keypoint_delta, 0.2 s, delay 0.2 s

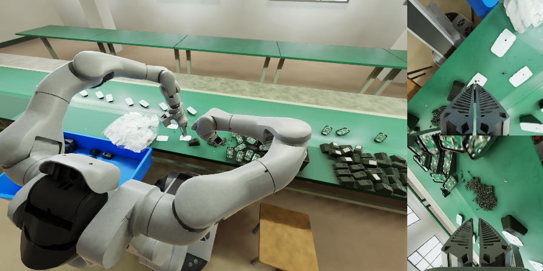R 35 672 704, 9 70 71, -66 57 -48, 16. L -116 710 706, 13 99 9, -53 -1 85, 2. Camera 751, 0 71 70, 100 -1 0

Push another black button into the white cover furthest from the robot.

R514507522525520474503513483 L501501499503501495498500503
